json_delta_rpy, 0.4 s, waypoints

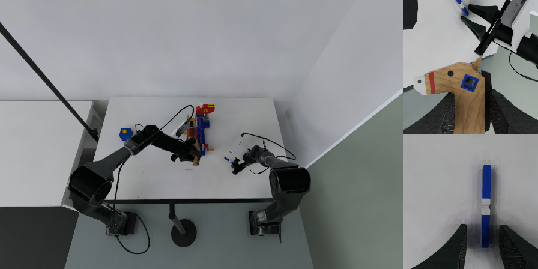R 267 -218 15, 19 28 -94, 82 -57 -1, 33. L 228 -23 190, -14 -77 -62, 24 -63 74, 34. Camera -120 -36 980, 50 -1 -87, 0 -100 1

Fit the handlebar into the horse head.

{"right": {"position": {"x": -0.3, "y": 0.2, "z": -0.5}, "rotation": {"roll": -0.2, "pitch": -0.2, "yaw": 0.1}, "grip": 0.31}, "left": {"position": {"x": 0.0, "y": 0.0, "z": 0.2}, "rotation": {"roll": -0.1, "pitch": -0.1, "yaw": 0.0}, "grip": 0.00}}
